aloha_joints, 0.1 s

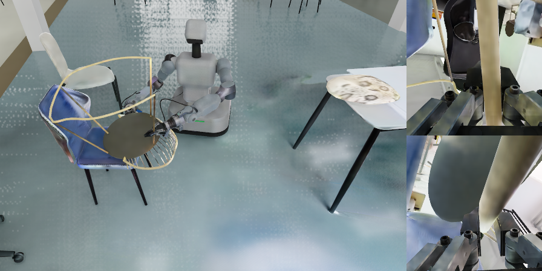R joints -88 61 57 100 -84 16 33, 476 -441 526, 93 18 32, -37 43 83, 14. L joints -27 -78 65 -51 78 -6 -10, 800 -180 648, 62 -77 -15, 75 64 -20, 10. Camera 2007 307 1707, -76 -9 -64, -13 99 2
[-0.469, -1.368, 1.136, -0.894, 1.369, -0.099, -0.173, 0.10, -1.534, 1.073, 1.002, 1.739, -1.462, 0.277, 0.577, 0.14]

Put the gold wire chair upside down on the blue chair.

[-0.444, -1.404, 1.116, -0.904, 1.377, -0.016, -0.141, 0.00, -1.529, 1.106, 1.001, 1.726, -1.528, 0.197, 0.685, 0.00]
